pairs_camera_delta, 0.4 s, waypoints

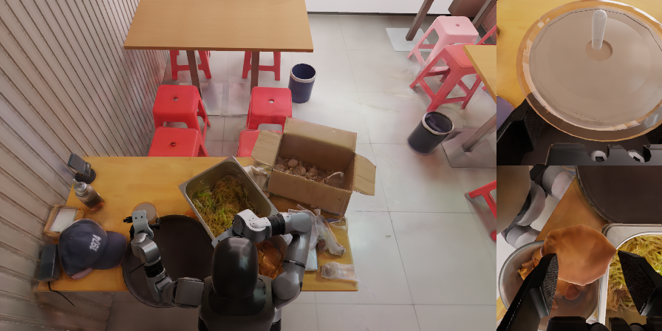R -56 282 1012, -28 67 69, -59 -69 43, 56. L -393 214 1165, -19 -31 93, 97 -18 14, 76. Camera 1193, 2 -54 -84

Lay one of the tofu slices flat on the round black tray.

R: position x=-85 y=+6 z=+3 rotation rx=-0.2 ry=-0.2 rz=+1.0 grip=-3 | L: position x=+2 y=+55 z=-30 rotation rx=-0.4 ry=+1.1 rz=+0.8 grip=-3
